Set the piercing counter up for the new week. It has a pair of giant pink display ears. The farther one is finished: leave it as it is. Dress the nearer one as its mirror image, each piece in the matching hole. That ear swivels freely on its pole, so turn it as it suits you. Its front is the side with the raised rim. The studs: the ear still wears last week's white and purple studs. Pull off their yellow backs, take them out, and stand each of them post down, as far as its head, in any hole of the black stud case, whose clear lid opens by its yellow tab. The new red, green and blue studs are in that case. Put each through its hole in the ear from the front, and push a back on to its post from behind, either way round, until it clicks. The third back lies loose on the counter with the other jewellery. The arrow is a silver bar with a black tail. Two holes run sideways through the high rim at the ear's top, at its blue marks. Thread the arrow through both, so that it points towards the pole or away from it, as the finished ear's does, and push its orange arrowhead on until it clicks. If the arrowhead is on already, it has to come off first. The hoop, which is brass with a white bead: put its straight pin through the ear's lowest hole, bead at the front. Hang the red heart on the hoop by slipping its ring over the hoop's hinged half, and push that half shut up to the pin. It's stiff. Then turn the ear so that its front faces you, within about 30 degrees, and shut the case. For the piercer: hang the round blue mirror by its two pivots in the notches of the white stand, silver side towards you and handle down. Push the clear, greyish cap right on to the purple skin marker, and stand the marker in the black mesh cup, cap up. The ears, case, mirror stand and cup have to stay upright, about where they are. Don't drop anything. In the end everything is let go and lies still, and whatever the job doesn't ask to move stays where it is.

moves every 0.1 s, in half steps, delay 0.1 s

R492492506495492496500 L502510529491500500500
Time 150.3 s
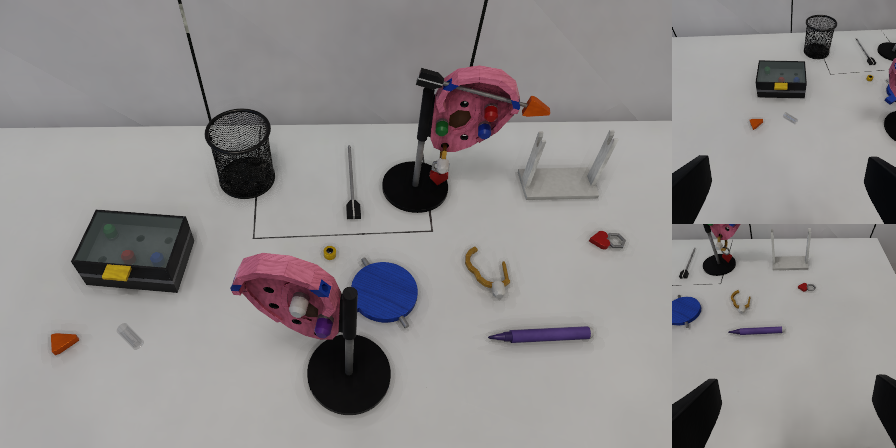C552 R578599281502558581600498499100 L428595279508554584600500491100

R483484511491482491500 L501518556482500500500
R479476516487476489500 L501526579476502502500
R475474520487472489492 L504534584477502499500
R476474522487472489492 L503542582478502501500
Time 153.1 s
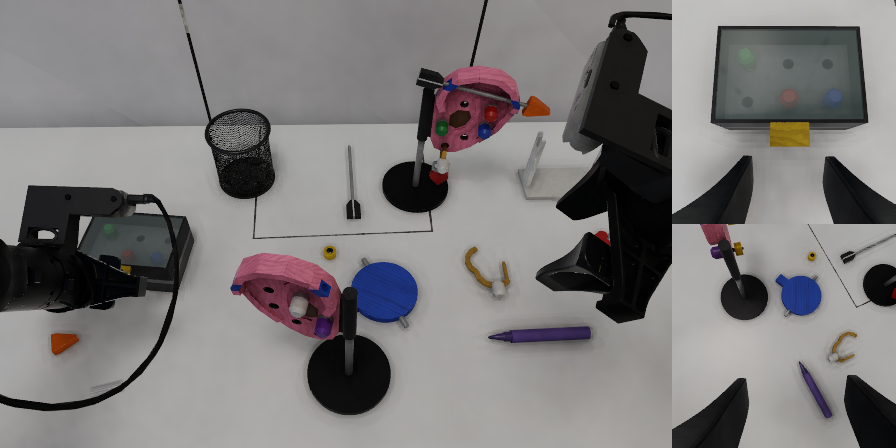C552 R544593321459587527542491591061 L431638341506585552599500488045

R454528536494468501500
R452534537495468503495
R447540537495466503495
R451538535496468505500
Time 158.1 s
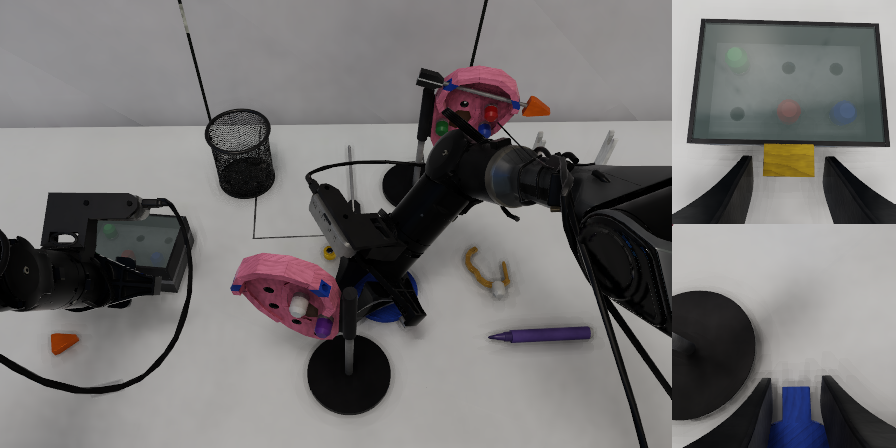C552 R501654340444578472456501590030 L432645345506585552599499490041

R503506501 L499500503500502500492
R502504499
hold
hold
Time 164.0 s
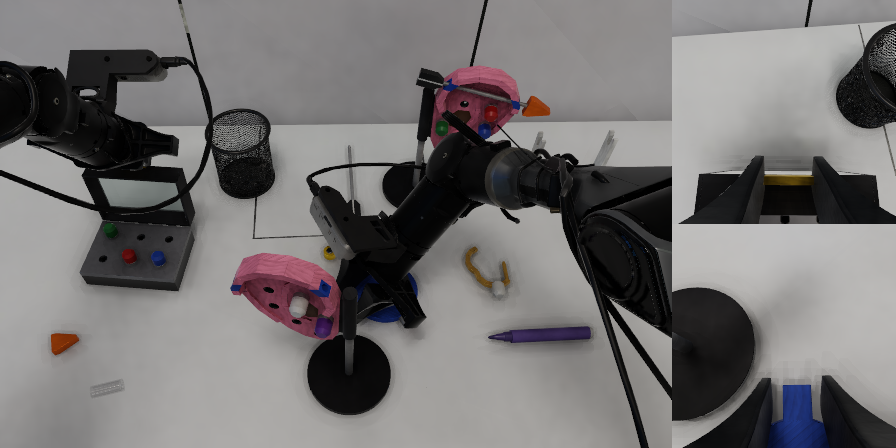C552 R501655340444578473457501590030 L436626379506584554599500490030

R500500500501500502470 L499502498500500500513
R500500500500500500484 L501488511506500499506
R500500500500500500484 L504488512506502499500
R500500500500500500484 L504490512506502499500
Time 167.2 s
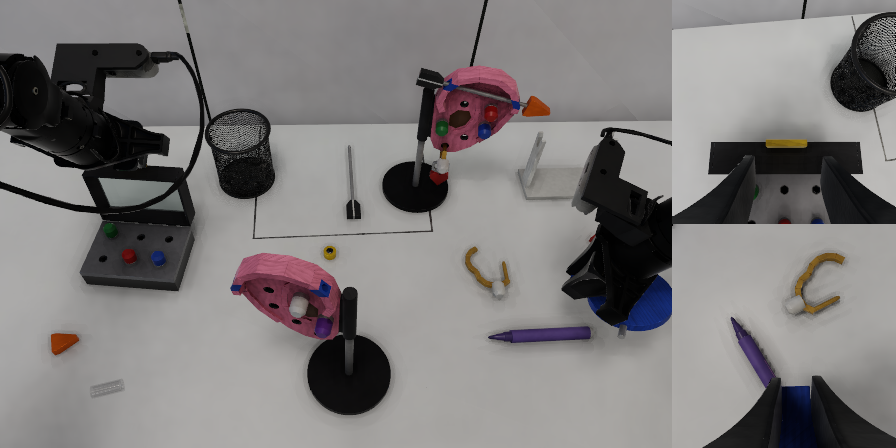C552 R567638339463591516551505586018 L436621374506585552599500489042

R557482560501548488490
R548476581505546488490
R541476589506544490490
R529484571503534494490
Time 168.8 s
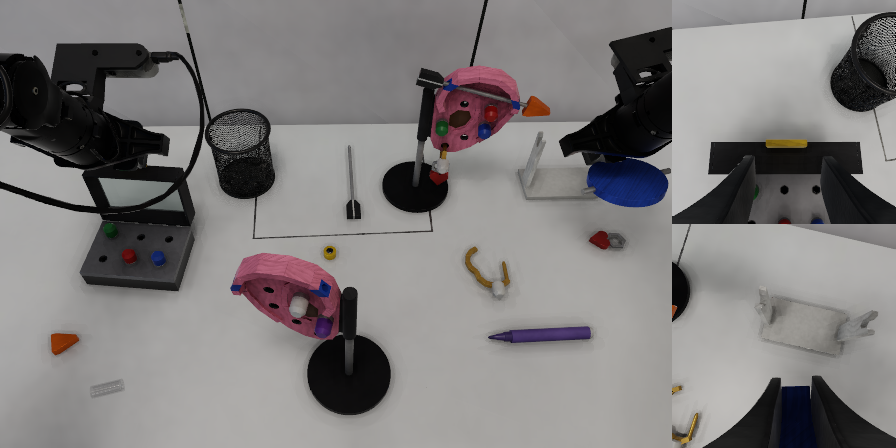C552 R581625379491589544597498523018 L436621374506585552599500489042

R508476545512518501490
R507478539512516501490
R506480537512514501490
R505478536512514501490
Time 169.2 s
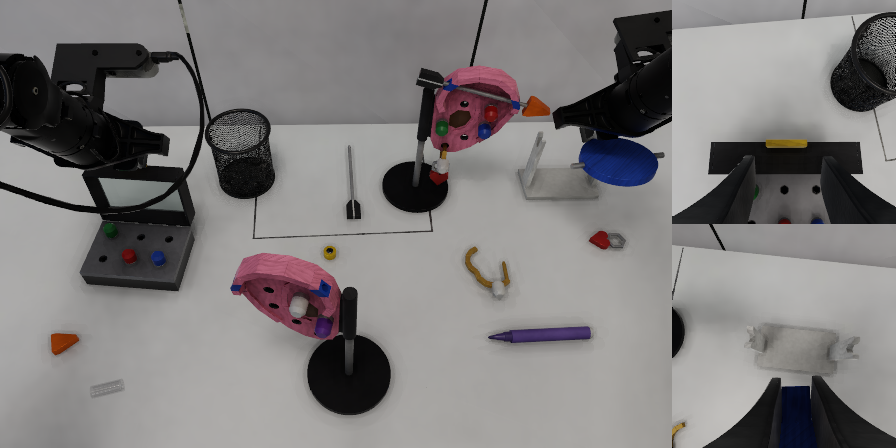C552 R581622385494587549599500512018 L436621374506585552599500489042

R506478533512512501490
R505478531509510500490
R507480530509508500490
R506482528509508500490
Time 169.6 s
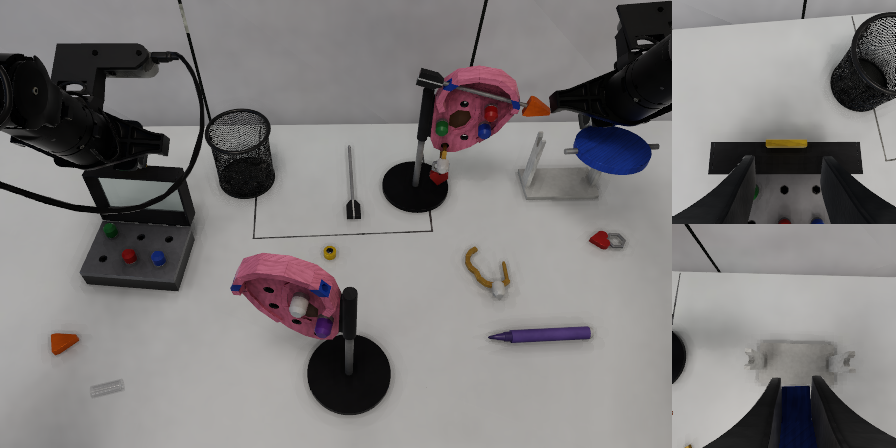C552 R581620388496585552600502505018 L436621374506585552599500489042

R504484525509508500490
R504486520506506499490
R504488516505504497490
R505488513505502497490
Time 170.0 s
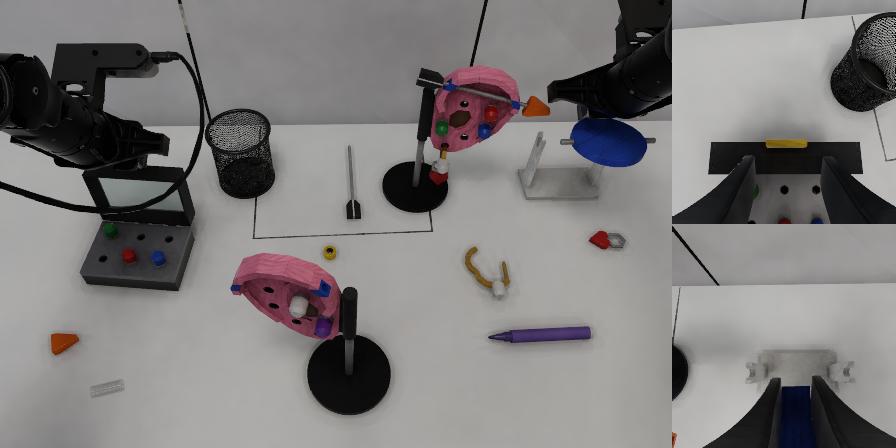C552 R581619391497584554600503501018 L436621374506585552599500489042

R506490511505500497490
R506490511505500497490
R506490511504500495490
R506490511505500497490
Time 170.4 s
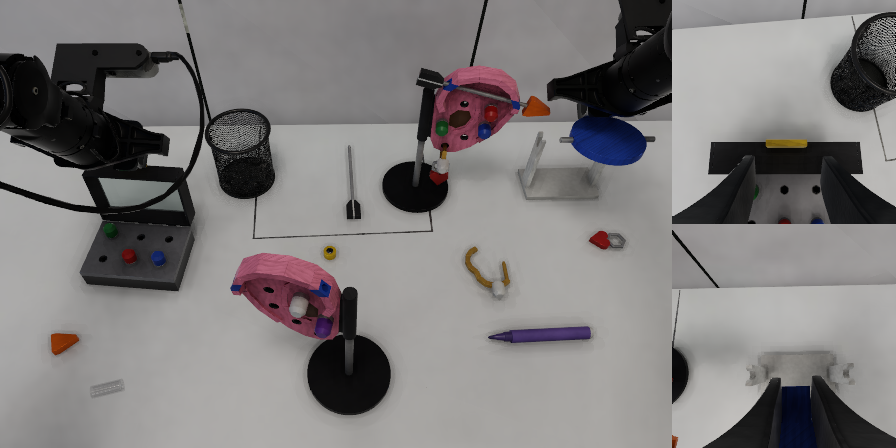C552 R581619391497584554600503501018 L436621374506585552599500489042

R504492507
R502498504
hold
hold
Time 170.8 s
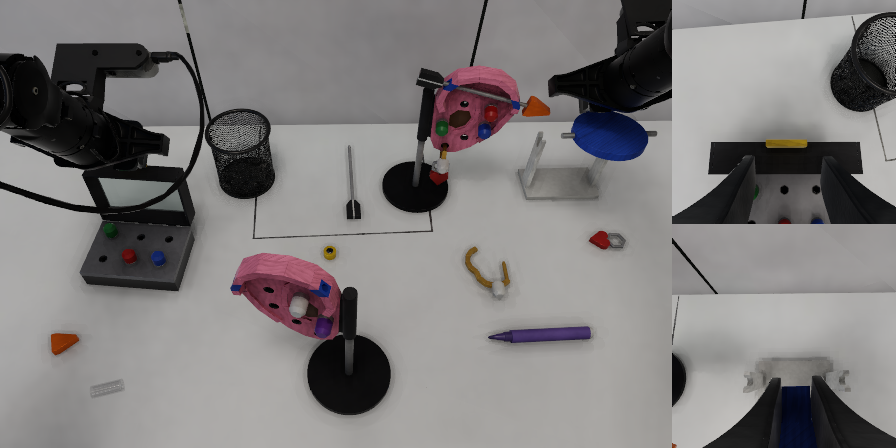C552 R582618392498583556600502501018 L436621374506585552599500489042

hold
hold
R502504529
R502506558
R501506549
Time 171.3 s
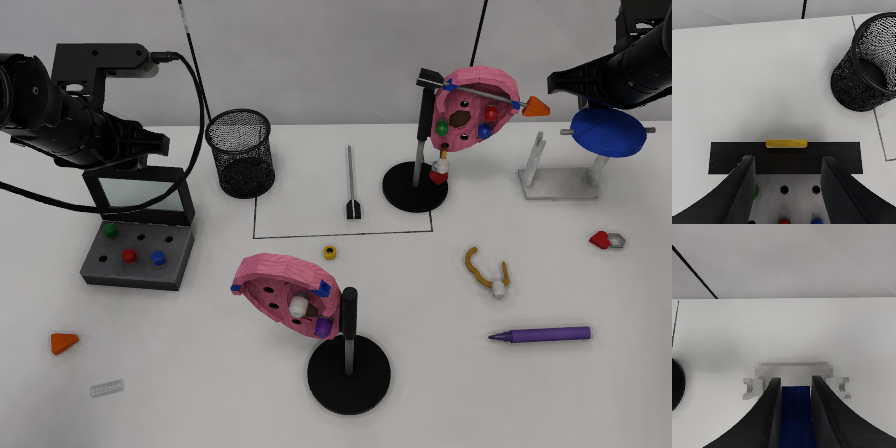C552 R582618395498582557600502501018 L436621374506585552599500489042

R500514550
R500518559
R501536549497502499490
R500552525
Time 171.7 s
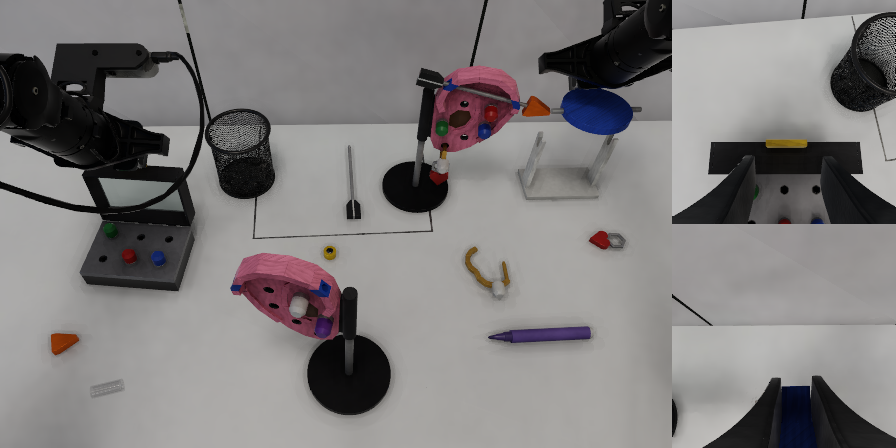C552 R583620406498582558600501501018 L436621374506585552599500489042

R499548507
R498540505
R499532503
R498524501
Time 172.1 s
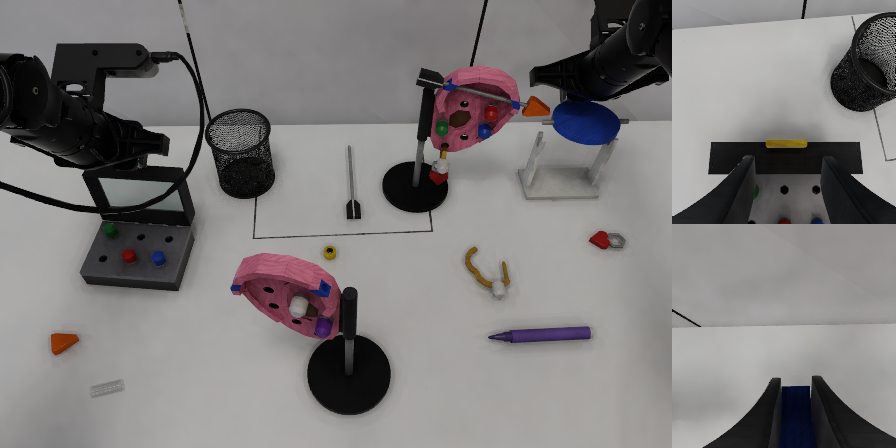C552 R583628408499583556600502500018 L436621374506585552599500489042

R498522501
R498522501
R497516499
R497518499
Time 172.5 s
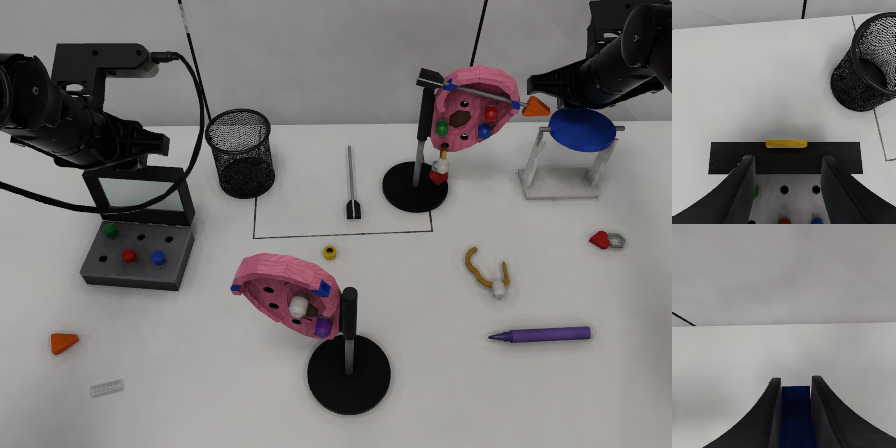C552 R583631409499583556600501499018 L436621374506585552599500489042

R497520499
R497518499
R497520499
R497520499
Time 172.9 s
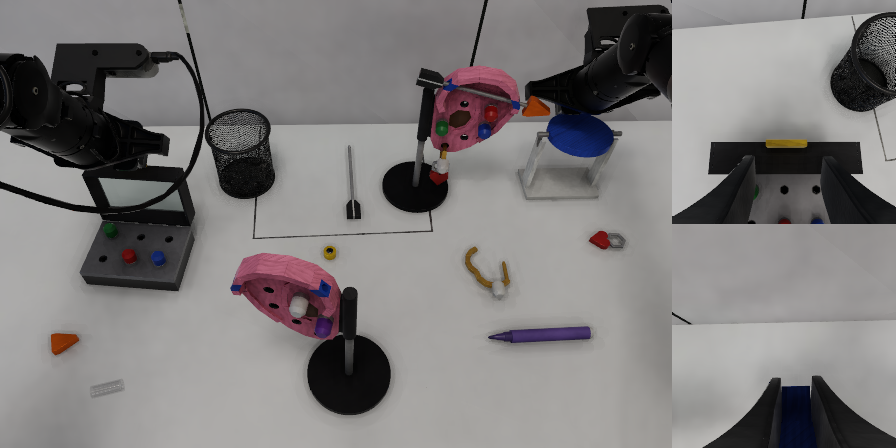C552 R583633409499583556600501499018 L436621374506585552599500489042

R497518499
R498514496
R499510498
R497508499
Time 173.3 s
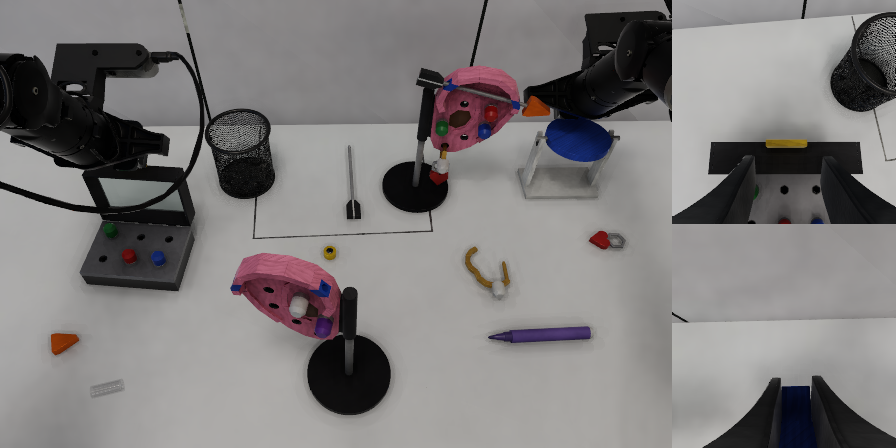C552 R583635409499583556600501499018 L436621374506585552599500489042

R497504499
hold
hold
hold
R497502499500500500514
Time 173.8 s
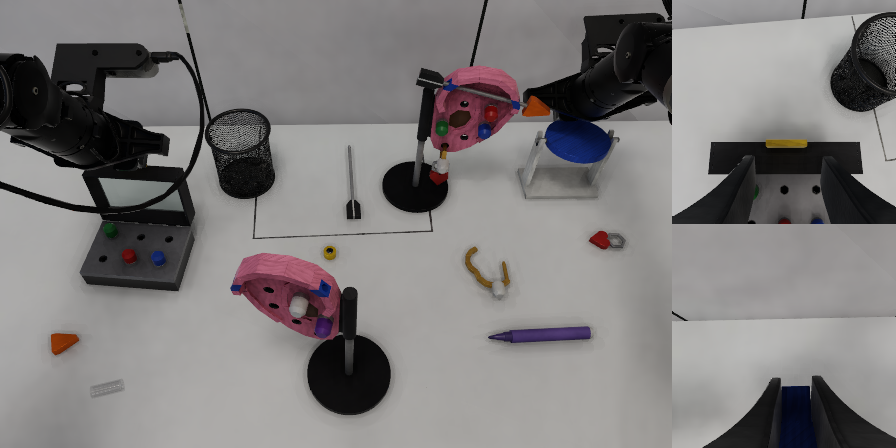C552 R583636408499583556600501500018 L436621374506585552599500489042

R499502498500500500514
R499500498498500501511
hold
hold
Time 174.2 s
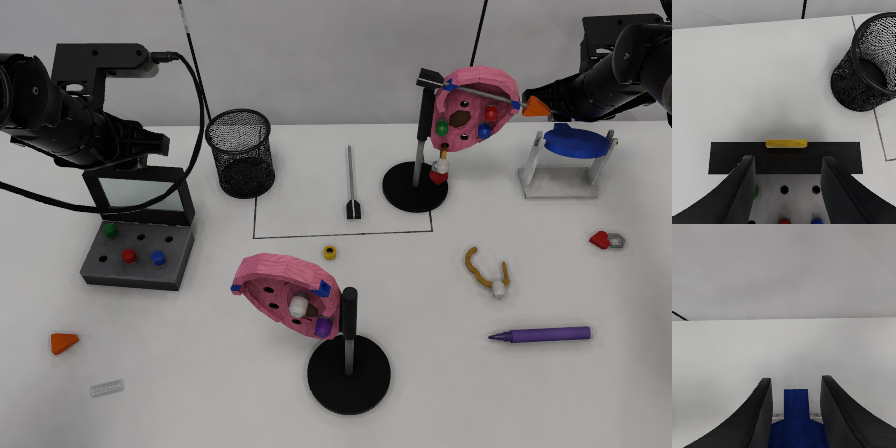C552 R582636409499583556600501500030 L436621374506585552599500489042

hold
hold
hold
hold
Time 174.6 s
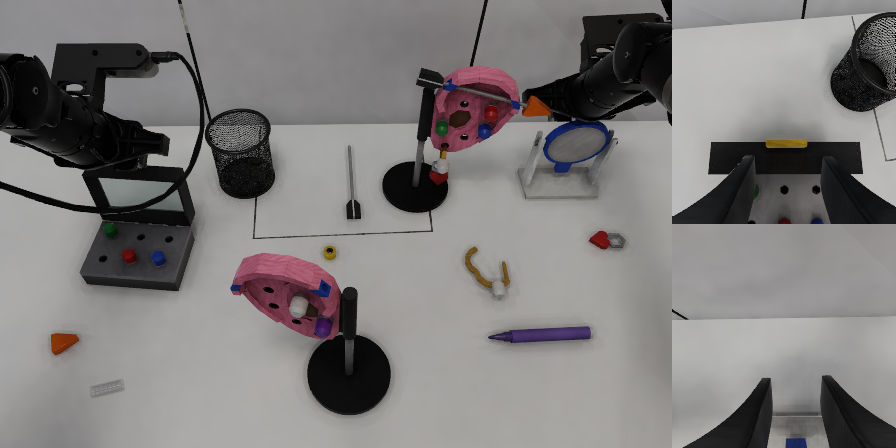C552 R582636408499583556600501500030 L436621374506585552599500489042

R506460490
R513422477
R527398479502496499500
R546386484
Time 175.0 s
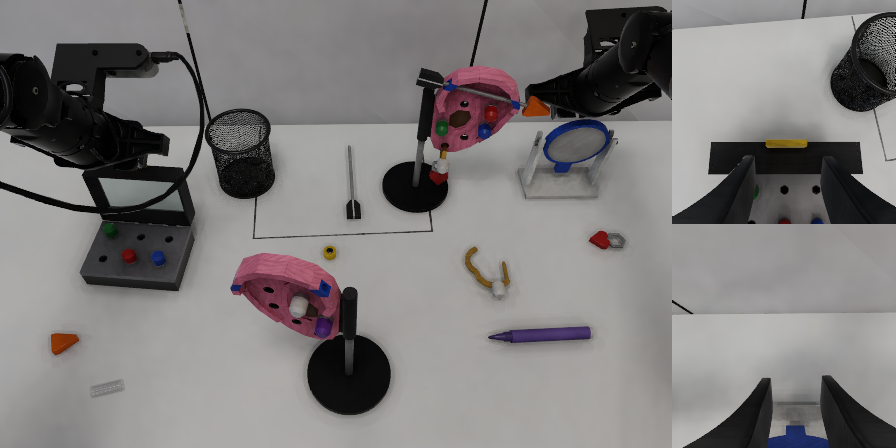C552 R583630406499584554600501501030 L436621374506585552599500489042

R547392482502492499500
R538400473499488498500
R496412463497480499500
R460422460497476499500
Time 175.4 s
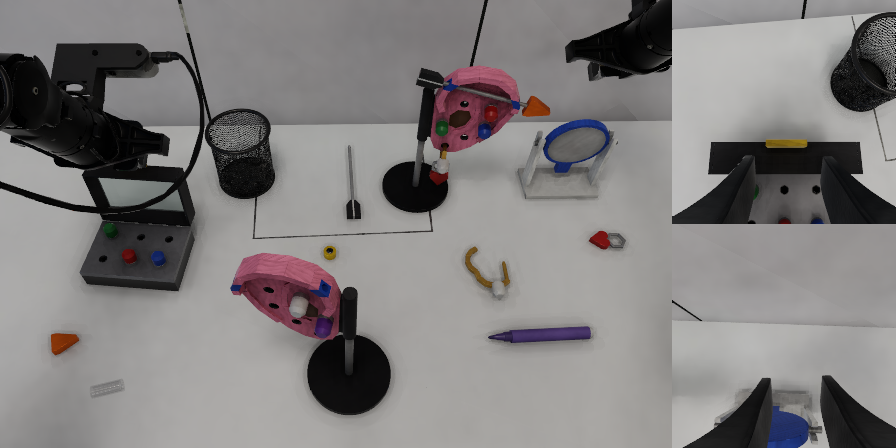C552 R589613404497583555600500506030 L436621374506585552599500489042

R435440462498474501500
R420456465500476500500
R431472473500480500500
R431480469498482501500
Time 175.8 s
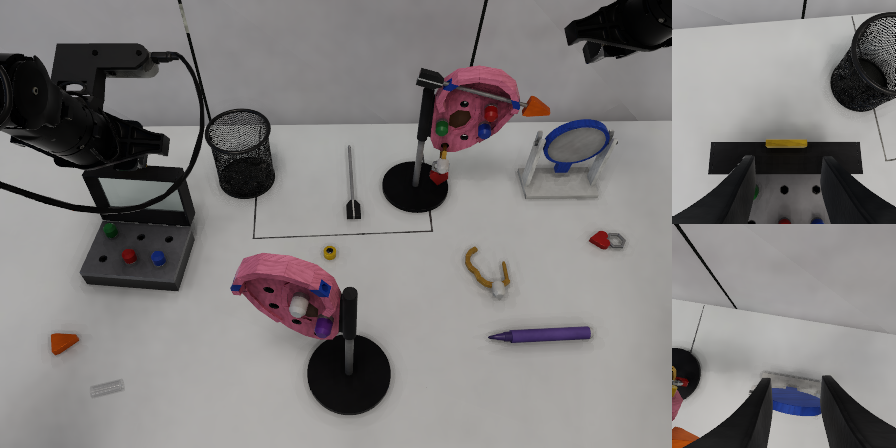C552 R580603399490584554598500519030 L436621374506585552599500489042

R431480464498480501500
R445484468498484501500
R440480464498482501500
R433480459498480501500
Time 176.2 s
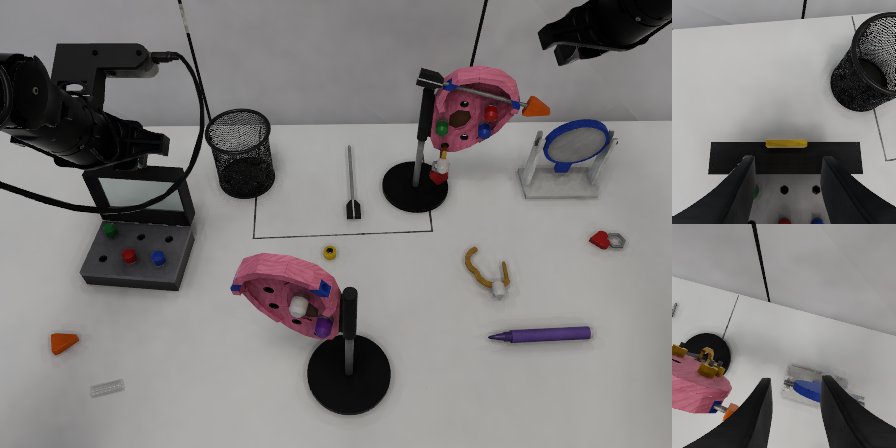C552 R570600394484584552596500529030 L436621374506585552599500489042

R442482463498482501500
R440482460500482500500
R437482454498480501500
R447486460498484501500
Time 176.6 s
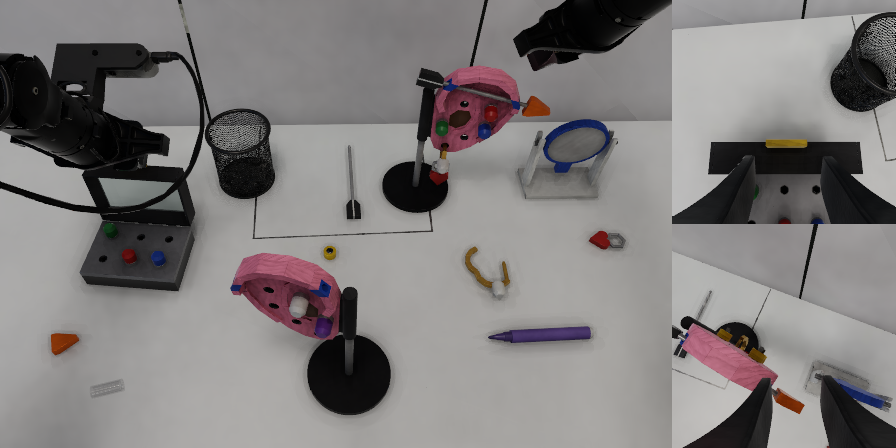C552 R560597388479585549592500540030 L436621374506585552599500489042

R443484458500482500500
R439486449500480500500
R447488456500482500500
R442488456500482500500
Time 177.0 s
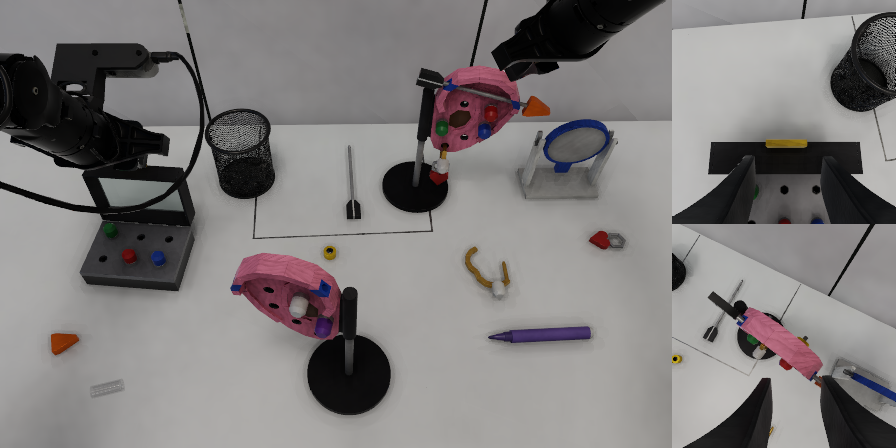C552 R550595381474585546587500549030 L436621374506585552599500489042

R439490453500480500500
R449492459500484500500
R442494456501482502500
R436496452499480503500
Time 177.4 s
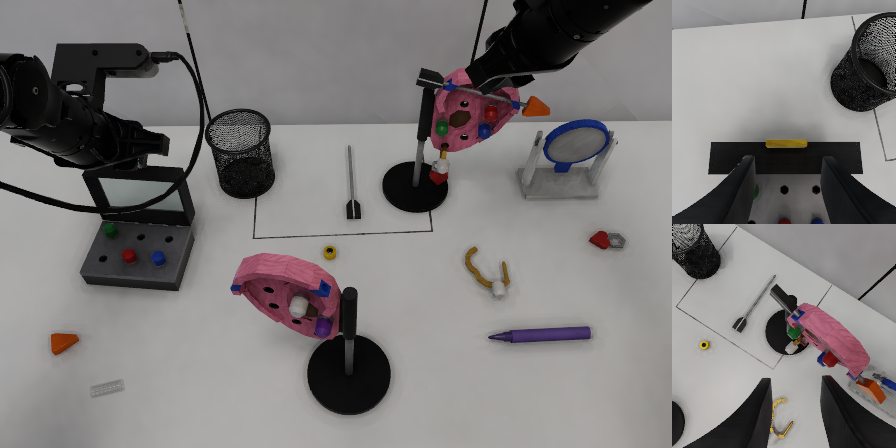C552 R541593374470585543581499558030 L436621374506585552599500489042

R447496460501484502500
R442498459501484502500
R437500454501482502500
R446500463501484502500
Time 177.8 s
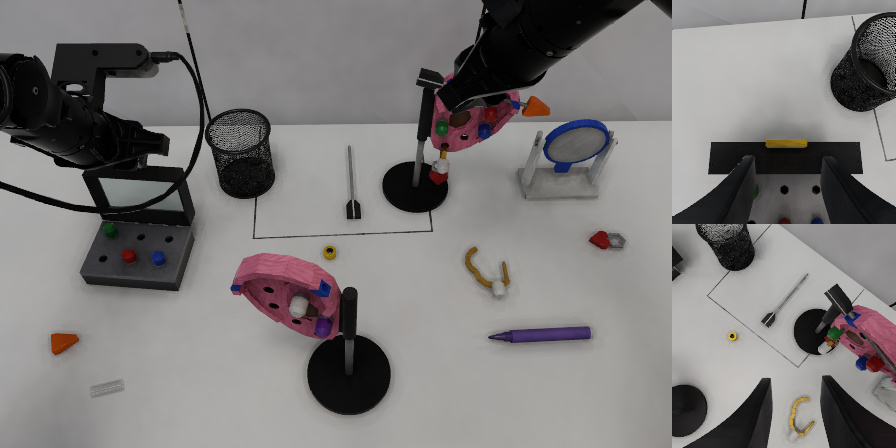C552 R532593366466586538575500566030 L436621374506585552599500489042

R443500458502484504505
R441502452504482503505
R450502461504486503500
R447502456503484501500
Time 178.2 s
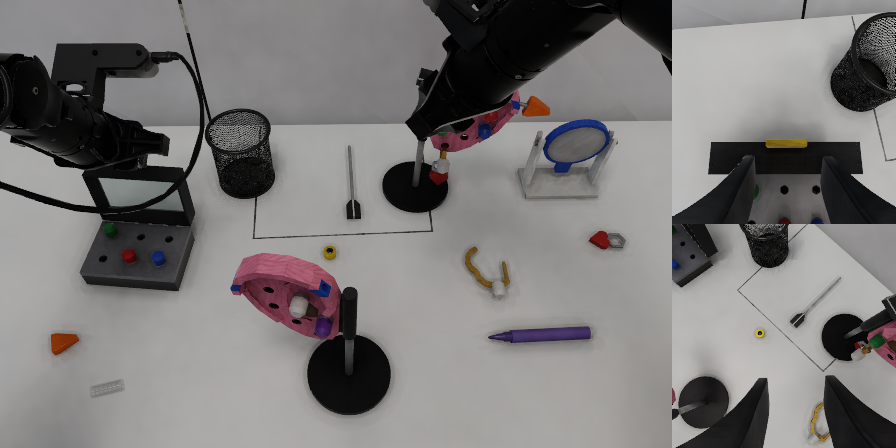C552 R522594359462586535567500574035 L436621374506585552599500489042

R443502449501482502500
R453502455501484502500
R452502448502482504500
R449504443502482504500
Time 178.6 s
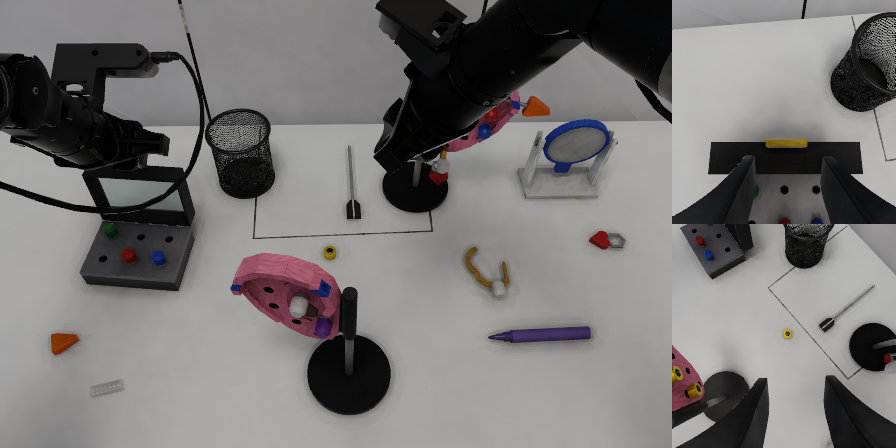C552 R514595351458586530559500580035 L436621374506585552599500489042

R457502453502486504500
R456504447501484502505
R454504439501482502505
R463504447501484502500
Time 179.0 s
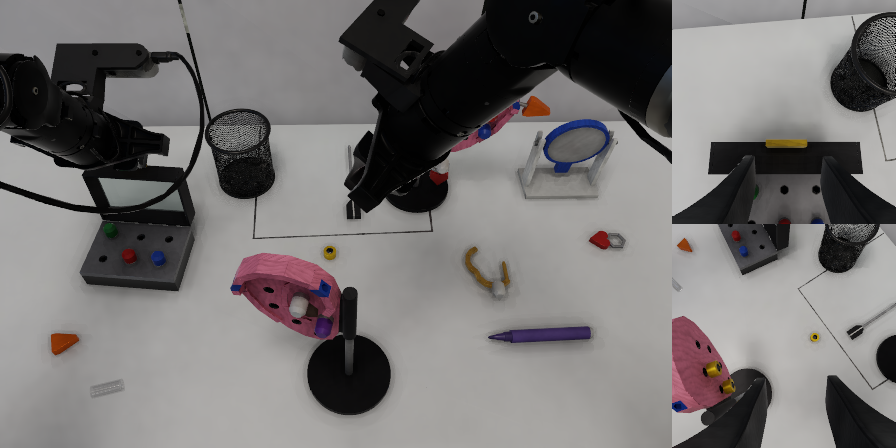C552 R506595342455586526551500586038 L436621374506585552599500489042

R461506444501484502500
R464506445502484504500
R467506447502486504500
R477502465502490504500
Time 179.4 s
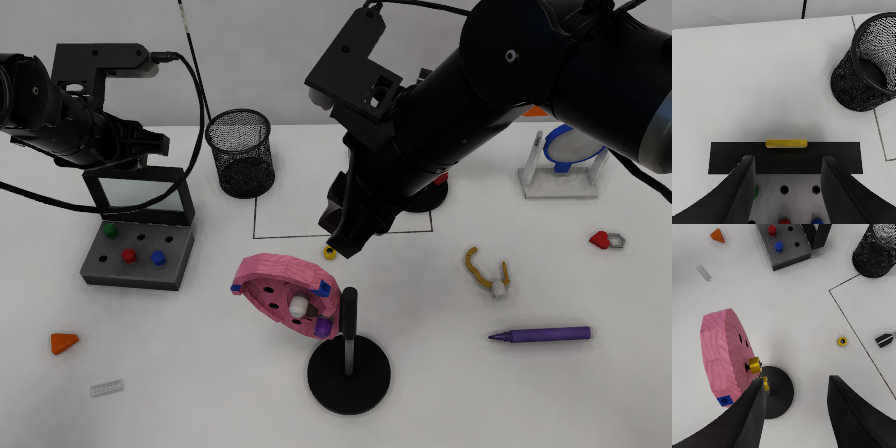C552 R500597333453586521542500591040 L436621374506585552599500489042

R482502471501492502500
R485502472501492502500
R487502471501494502500
R486502474501494502500
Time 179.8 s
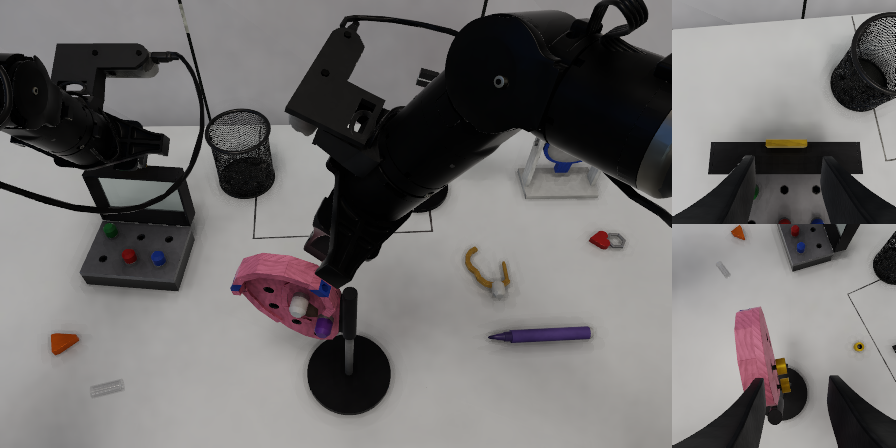C552 R497597327452586519537500593040 L436621374506585552599500489042

R489502479
R491502482501496502500
R491500482
R491500482501496502500
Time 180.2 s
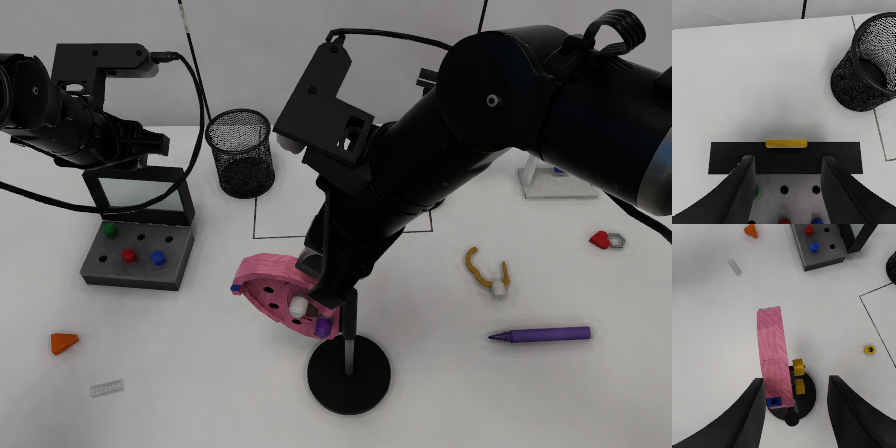C552 R496598324451586517534500594040 L436621374506585552599500489042

R492500484
R494502489
R497500495
hold
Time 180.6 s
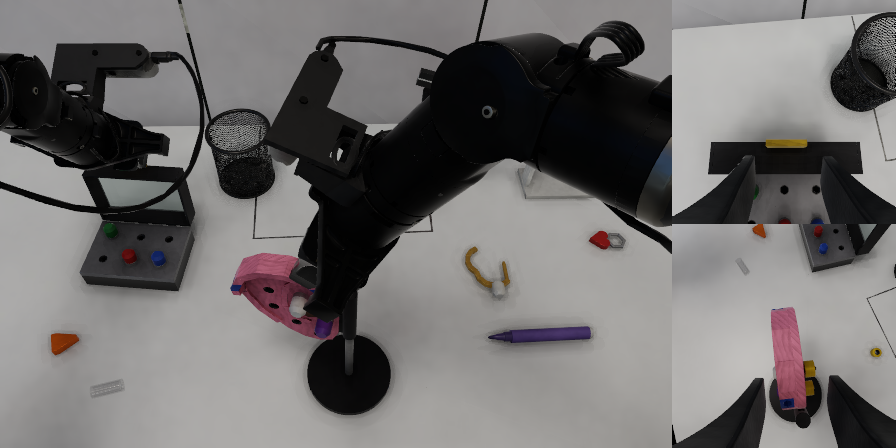C552 R494598321451586516532500595040 L436621374506585552599500489042

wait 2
R488520502501490502500
R475542504501480502500
R472548503501482502485
R474548502498490501485
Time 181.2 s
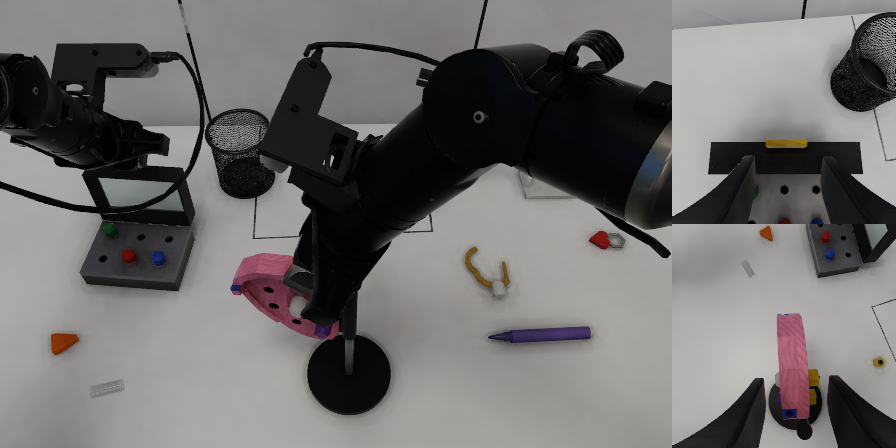C552 R492600321449585514526499597036 L436621374506585552599500489042

R487530509498512501493
R495516516498530501500
R501510522497544499500
R507508526499548498500
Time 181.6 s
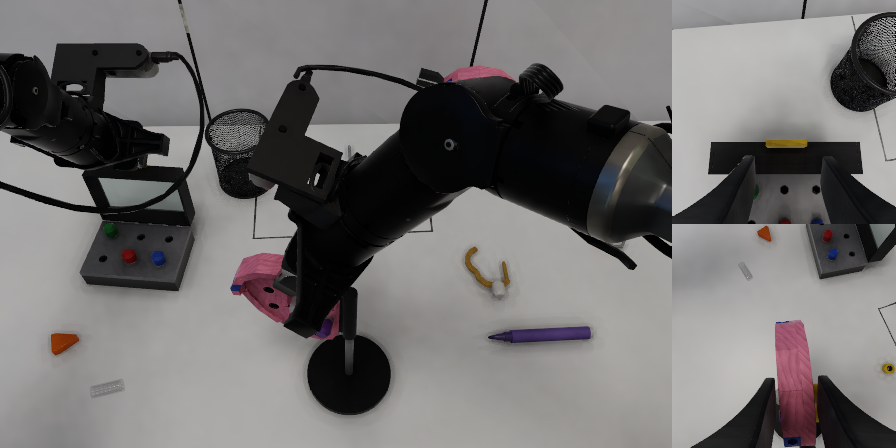C552 R489605322449584516532501595025 L436621374506585552599500489042

R512504527500550500500
R515502528500550500500
R517500527500550500500
R517500527500550500500
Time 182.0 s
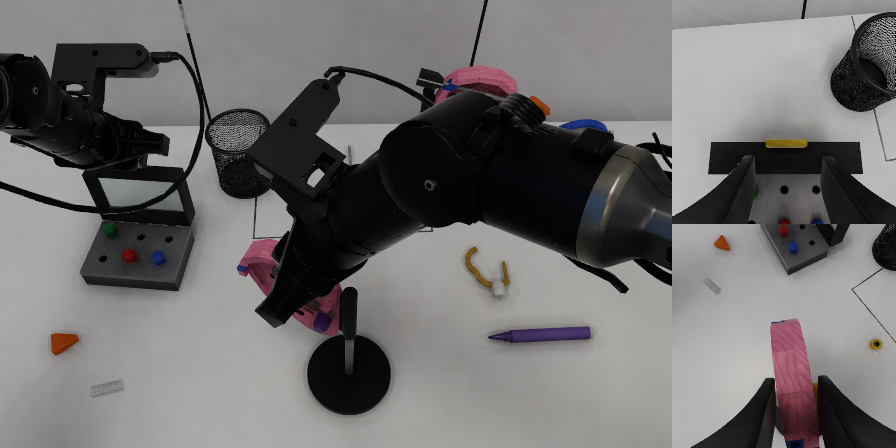C552 R490605325456585529556501583025 L436621374506585552599500489042

R519500526502550499500
R518498525502548499500
R513498520502534499500
R515500519502532499500
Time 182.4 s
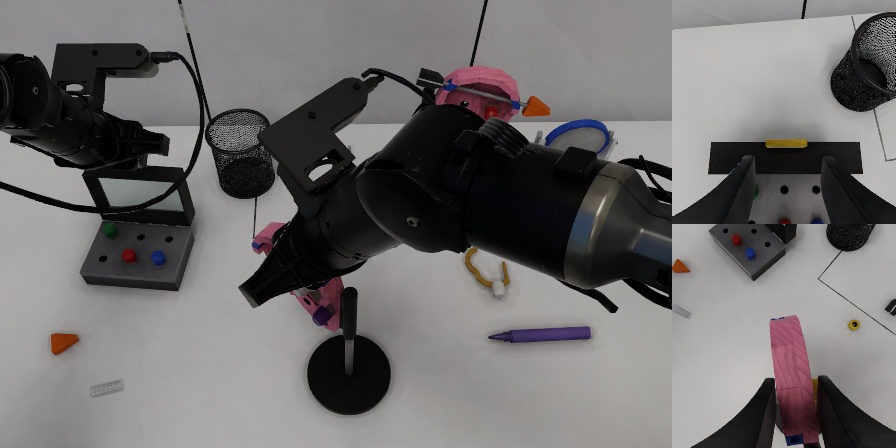C552 R493605328465585539576502565025 L436621374506585552599500489042

R517502518501534497500
R516504517501530497500
R517504516501532497500
R519504515501536497500
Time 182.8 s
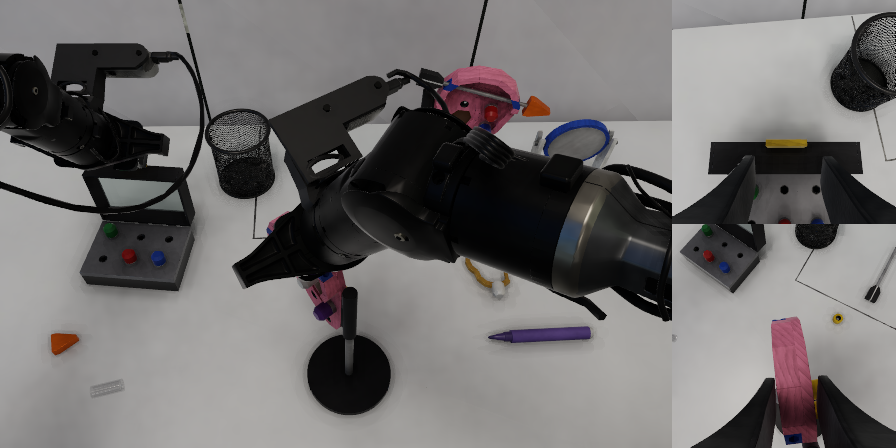C552 R495605330471584545586502551025 L436621374506585552599500489042

R517504516498532496500
R514504513500522496500
R509504509500510496500
R508504507
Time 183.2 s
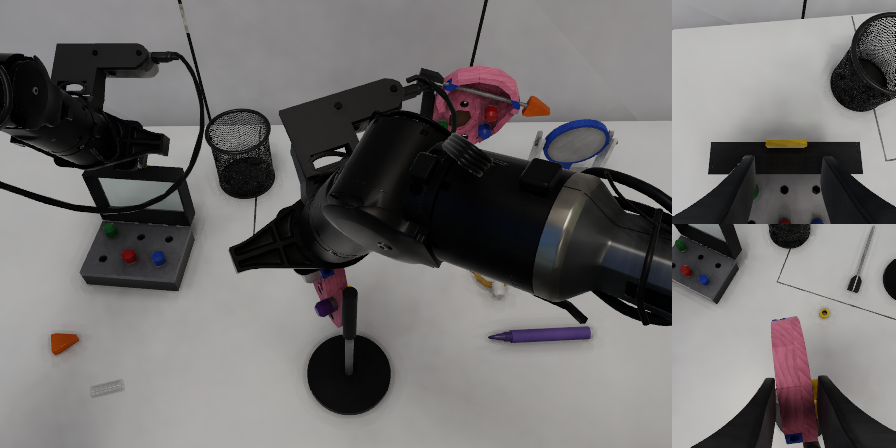C552 R496605331478585548592503538025 L436621374506585552599500489042

R506504506
R506504506
R505504504
R504504503
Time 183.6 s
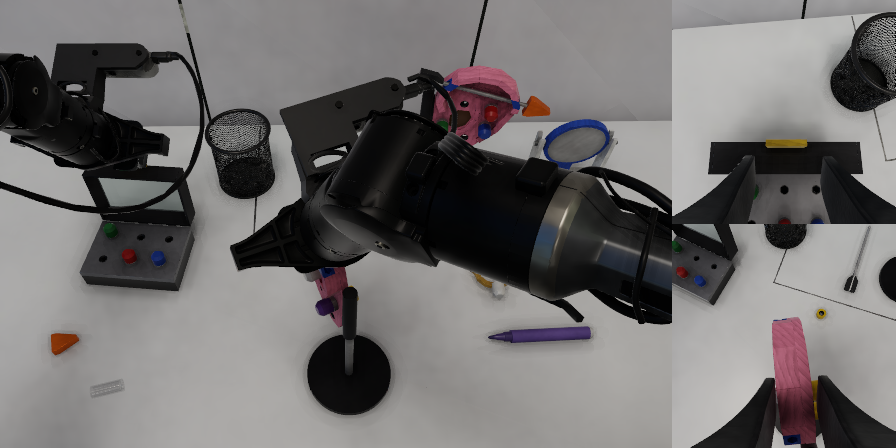C552 R497605332479585549593502537025 L436621374506585552599500489042

hold
hold
hold
R500500500500500500515 L498500479496488488500
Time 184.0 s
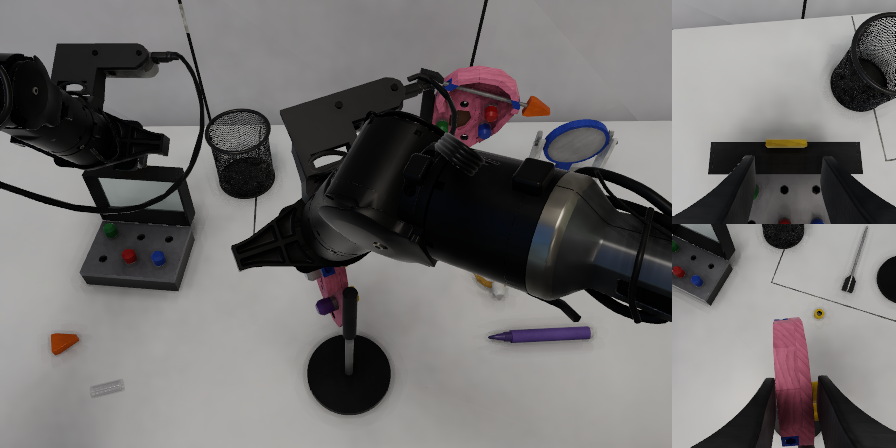C552 R497605332480585549593501537025 L436621374506585552599500489042

R499500498500498500515 L494500455490476478500
R499500498500498500507 L496502437487468471500
L495500430485464467500
R515482481498500501500 L497500436486466469500
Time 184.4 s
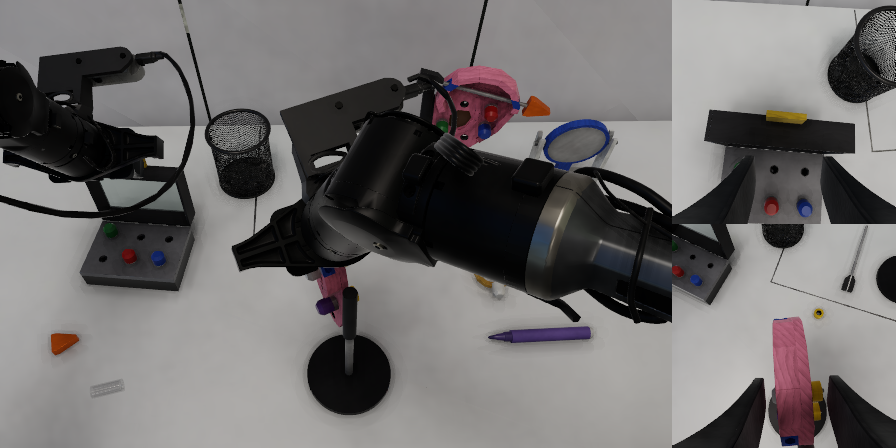C552 R497605332480585549593501537040 L435621367509587549599489500042

R532466462496502500500 L500500441485470472500
R543454450492502502500 L501500447487474475500
R555470441488504504500 L503500451488476477500
R562494438482504505500 L503500451488476477500
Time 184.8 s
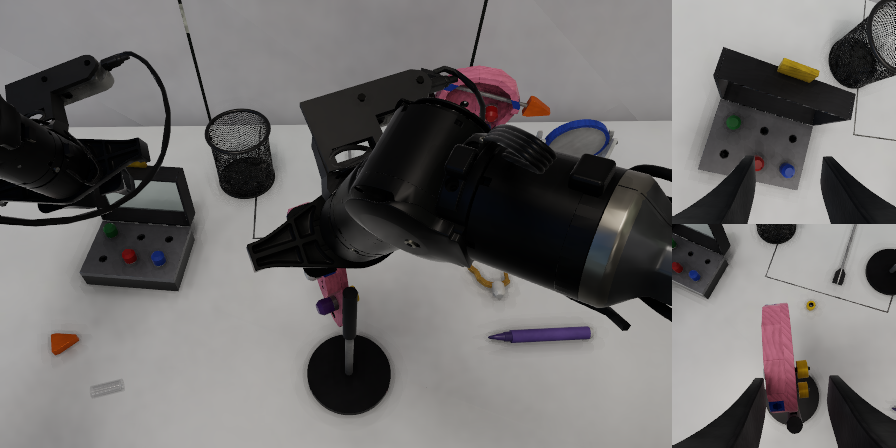C552 R502600328481586548594501535040 L435620358515588544595475517042

R566514437480506504500 L503502451488476477500
R550514453483504502500 L503502462492482484500
R550514453484504504500 L504502464492482484500
R554516448483506507500 L506500460491480482500
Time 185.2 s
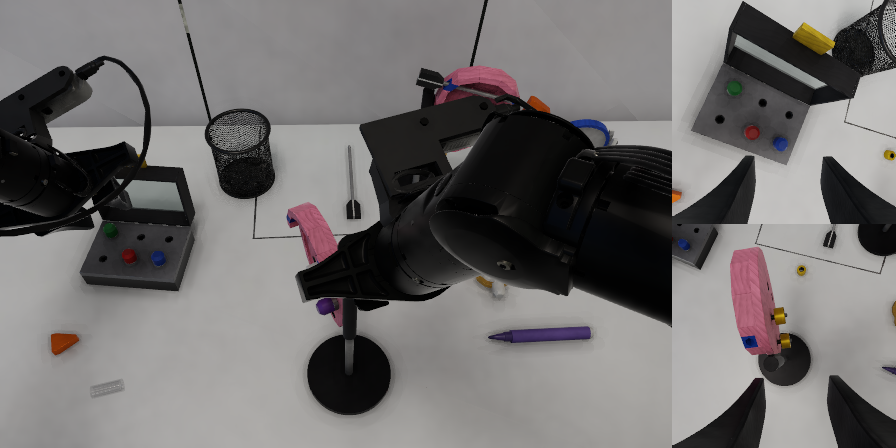C552 R511601319480589540594506533040 L436620352519589542590467529042

R561520440480506506500 L505500454489476479500
R545514453485506506500 L505502463491482482500
R542516451485504506500 L505502463491482482500
R545520444483506507500 L508502460490480481500
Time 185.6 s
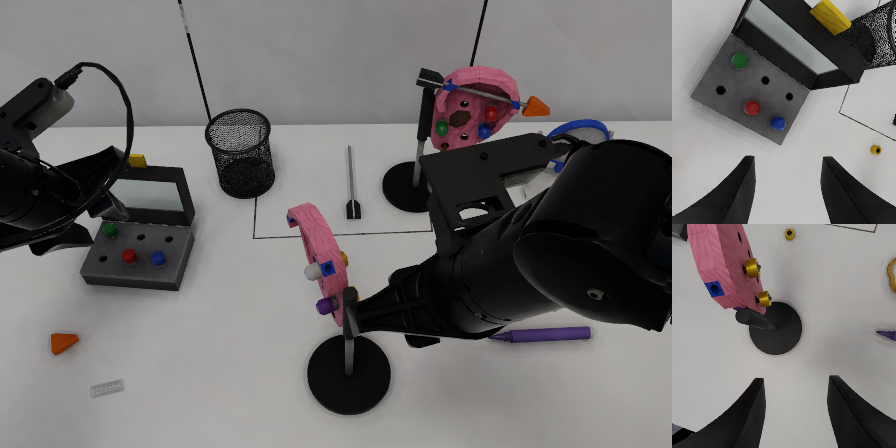C552 R520604311480592533595511529040 L437620347523589540583460540042

R554526435481506508500 L510502454487478480500
R541520449485506506500 L507502462490482485500
R538522448486506508500 L508502464489482483500
R540526443484506508500 L508502460490480481500
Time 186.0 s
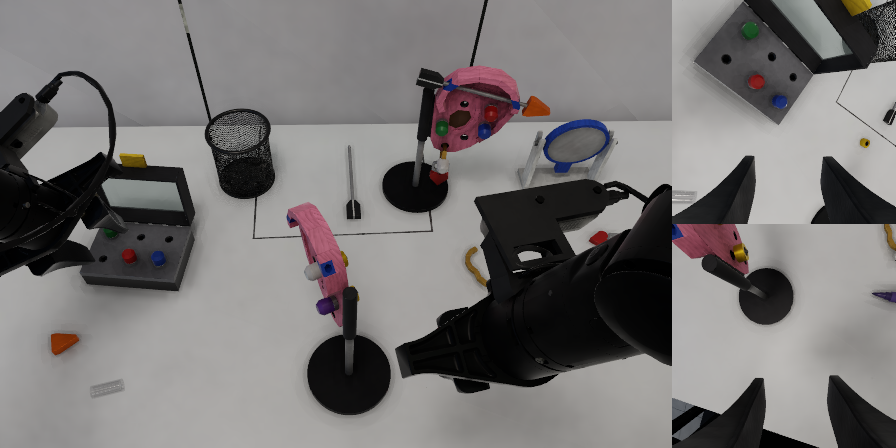C552 R527607302478594527596515525040 L438620341527588539575456550042

R546530433482506509500 L510502456489478479500
R534522448486504508500 L508502464491484482500
R531528447481508508500 L510500463488482482500
R533534444478510510500 L511500458487478480500
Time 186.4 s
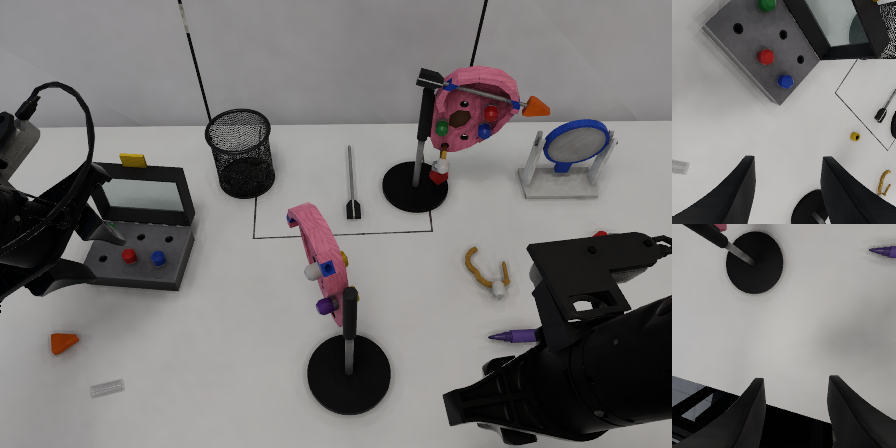C552 R534611293476595520596520520040 L439620336532587538565451559042

R534538441476512510500 L514502454486476478500
R529538444469516514500 L518502449484474474500
R524538451463520515500 L523500445484470470500
R515534460460522519500 L527500445482466466500
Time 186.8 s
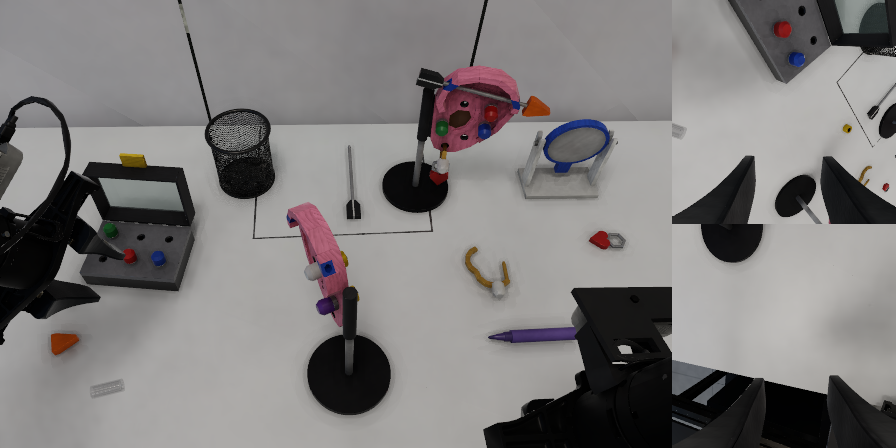C552 R540617285472596509596527508040 L441619330537585537550449569042

R507528467462522522500 L531500447479466466500
R497518481465524528500 L536498456478466464500
R489510492468524533500 L538498461478466464500
R481500508473526535500 L545498469477466465500
